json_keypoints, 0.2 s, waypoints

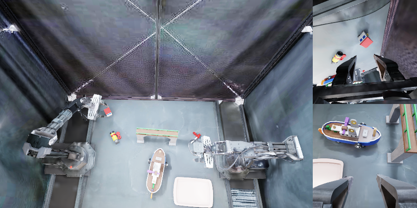R 0 -201 205, 0 57 -82, 100 -1 0, 40. L 283 316 106, 17 -42 -89, 95 -17 26, 57. Camera -222 6 1251, 44 0 -90, 2 -100 1
{"right": {"points": [-0.1, -269.9, 303.3, -29.6, -201.0, 205.0, 30.3, -201.4, 205.0]}, "left": {"points": [262.7, 367.1, 212.8, 319.7, 309.7, 116.2, 246.6, 323.1, 95.8]}}

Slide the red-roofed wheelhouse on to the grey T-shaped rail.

{"right": {"points": [-0.1, -270.0, 303.1, -29.1, -201.1, 204.7, 29.8, -201.5, 204.7]}, "left": {"points": [263.6, 373.3, 205.7, 325.9, 322.5, 108.3, 249.3, 321.4, 91.5]}}
